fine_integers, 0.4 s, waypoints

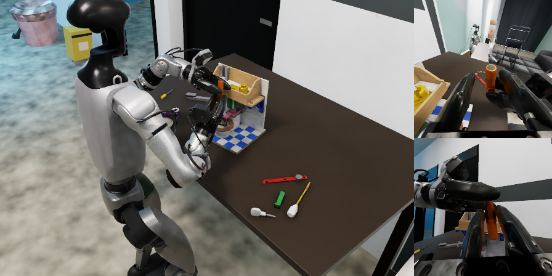R 293 -81 220, 76 37 54, 35 -93 13, 18. L 306 -77 245, 31 -94 -13, -92 -33 20, 42. Camera -293 -829 783, 47 65 -60, 81 -58 0
29258,-8137,22008,-13392,-4203,-25258,1794,30586,-7687,24494,16178,-9301,12260,4219

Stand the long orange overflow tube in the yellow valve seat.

29252,-8142,22010,-13390,-4205,-25250,0,30468,-7966,24714,16029,-9379,12289,4256
